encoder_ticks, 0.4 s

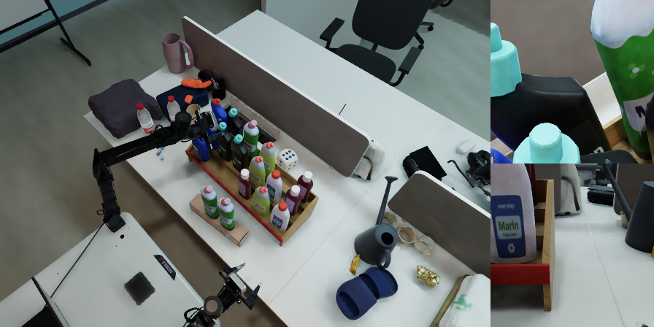R joints 1 3 0 3 2 -1, 249 -309 175, 100 -3 -3, -3 -100 2, 88. L joints -12 101 98 -13 3 25, 549 180 335, 91 -26 -31, -37 -85 -37, 57. Camera 46 -476 1364, 37 37 -85, 71 -70 1
2060,2077,2048,2081,2075,2036,88,1907,3195,3158,1904,2086,2330,57

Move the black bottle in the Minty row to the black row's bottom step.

2060,2077,2048,2081,2075,2036,88,1826,3115,3103,1911,1936,2343,58
